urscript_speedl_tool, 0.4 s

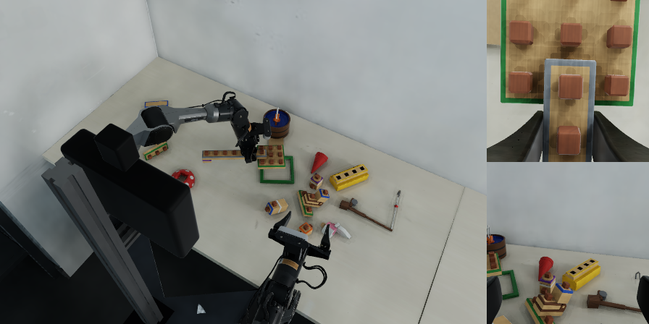R 166 950 524, 42 5 91, 91 -5 -42, 98. L 26 1092 874, 25 97 1, 2 0 -100, 31. Camera 1176, -1 79 61, 100 1 0

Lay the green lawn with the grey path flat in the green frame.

speedl(in_tool([0.000, 0.000, 0.000, 0.00, 0.00, 0.00]), a=5) # right
rq_move(0) # right
speedl(in_tool([0.024, 0.006, 0.055, -0.02, 0.00, 0.07]), a=5) # left
rq_move(255) # left
